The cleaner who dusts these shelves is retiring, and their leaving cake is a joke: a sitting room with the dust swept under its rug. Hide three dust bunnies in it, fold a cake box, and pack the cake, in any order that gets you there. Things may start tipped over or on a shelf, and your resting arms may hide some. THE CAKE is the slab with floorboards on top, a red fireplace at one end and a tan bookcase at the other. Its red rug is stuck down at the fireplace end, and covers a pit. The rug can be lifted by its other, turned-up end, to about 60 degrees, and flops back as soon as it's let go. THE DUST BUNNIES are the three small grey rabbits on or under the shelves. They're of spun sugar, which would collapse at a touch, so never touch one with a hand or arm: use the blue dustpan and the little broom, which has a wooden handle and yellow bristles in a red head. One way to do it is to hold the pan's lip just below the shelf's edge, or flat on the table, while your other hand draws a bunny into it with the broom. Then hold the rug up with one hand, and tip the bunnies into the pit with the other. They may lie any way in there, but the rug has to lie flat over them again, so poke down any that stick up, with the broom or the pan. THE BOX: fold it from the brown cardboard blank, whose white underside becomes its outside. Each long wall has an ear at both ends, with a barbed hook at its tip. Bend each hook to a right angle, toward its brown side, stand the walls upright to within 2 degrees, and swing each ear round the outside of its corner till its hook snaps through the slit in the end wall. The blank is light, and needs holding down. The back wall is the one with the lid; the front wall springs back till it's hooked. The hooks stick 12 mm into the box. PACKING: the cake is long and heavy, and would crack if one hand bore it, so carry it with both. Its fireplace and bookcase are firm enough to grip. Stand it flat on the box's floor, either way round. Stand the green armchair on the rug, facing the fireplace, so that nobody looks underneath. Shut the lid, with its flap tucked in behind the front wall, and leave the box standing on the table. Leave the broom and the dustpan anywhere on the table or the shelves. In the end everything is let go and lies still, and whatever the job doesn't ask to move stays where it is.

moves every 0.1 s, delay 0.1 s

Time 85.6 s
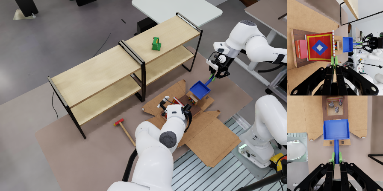C557 R600745438467591476441500581015e726692399 L558748392535560572550423539005e503655264

R509453512501512499490 L510509508490499512496
R509454511500512499490 L508508508490499512496
R507451513500513499490 L508510509490500512496
R507447515500513499490e488477486 L509512510489500513496
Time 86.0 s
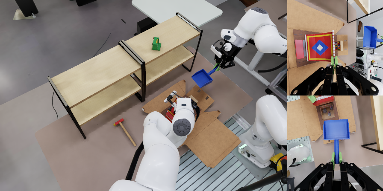C557 R603724443464592484458499591015e725687394 L563752394523575562563440549005e506656265

R503445516500513499490e483473487 L508512511490499514496
R502447517499513500490 L507511511490499514496
R498447519499512501490 L506511510489499514496
R496447520499512501490 L506512510489499513496
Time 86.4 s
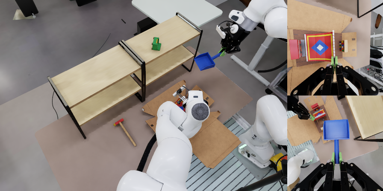C557 R604701451460591491476499597015e718677390 L567757397506587549573463557005e513658271

R492448521499511500490 L505512510489499514496
R490448521499511501490 L505512509490499514496
R483456528499511502490e462475503 L504512508490499514496
R477464533499510501490e456476506 L503511508490500513496
